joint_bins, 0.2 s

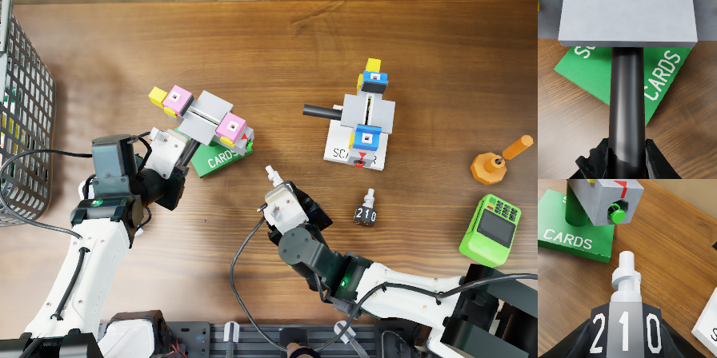R joints 61 89 25 32 37 -2, 259 11 96, 85 31 -42, 47 -82 34, 40. L joints 4 72 35 -18 21 26, 311 212 95, 57 -32 -76, -49 -87 0, 20. Camera 30 32 906, 30 1 -95, 0 -100 -1

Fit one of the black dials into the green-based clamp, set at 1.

108 121 123 137 104 89 61 128 128 128 128 128 128 34
